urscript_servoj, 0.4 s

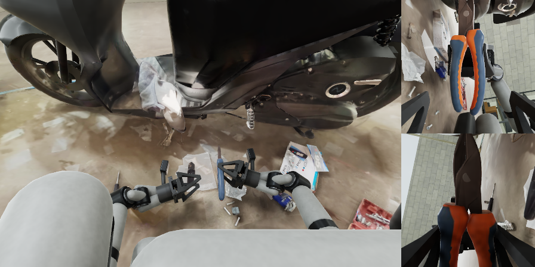R joints 9 11 -1 -84 43 55 -57, 469 -12 150, 34 94 1, 18 -6 -98, 53. L joints 19 20 5 -96 43 58 -64, 416 73 147, 35 -94 1, -20 -6 98, 83. Torso joints 26. Base. Camera 63 60 752, 70 0 -72, 0 -100 0
servoj([0.1602, 0.2003, -0.0222, -1.4686, 0.7538, 0.9629, -0.9968]) # right
rq_move(104) # right
servoj([0.3300, 0.3527, 0.0934, -1.6796, 0.7561, 1.0128, -1.1166]) # left
rq_move(19) # left
set_torso([0.026])
set_base([0.000, 0.000, 0.0000])

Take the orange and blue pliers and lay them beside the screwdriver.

servoj([0.1453, 0.1894, -0.0297, -1.4329, 0.7447, 0.9392, -1.0327]) # right
rq_move(218) # right
servoj([0.3066, 0.2881, 0.0480, -1.6484, 0.7460, 0.9972, -1.1098]) # left
rq_move(11) # left
set_base([0.000, 0.000, -0.0002])
